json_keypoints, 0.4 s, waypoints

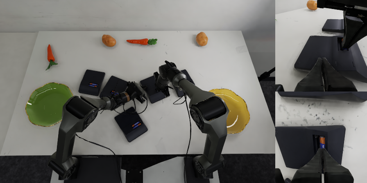R 378 -131 40, 5 4 -100, -91 -41 -6, 0. L 396 -54 27, 54 -76 -37, -81 -58 1, 0. Camera 5 -5 857, 41 -1 -91, -1 -100 0
{"right": {"points": [372.3, -136.1, 159.7, 387.4, -126.8, 40.6, 369.2, -134.9, 39.4]}, "left": {"points": [331.0, 37.0, 72.0, 387.5, -59.5, 27.5, 403.8, -47.8, 27.3]}}

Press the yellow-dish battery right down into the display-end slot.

{"right": {"points": [377.1, -136.0, 174.8, 397.8, -125.5, 55.9, 367.7, -139.3, 54.1]}, "left": {"points": [328.2, 39.8, 62.0, 383.7, -54.6, 11.9, 399.9, -42.8, 11.6]}}
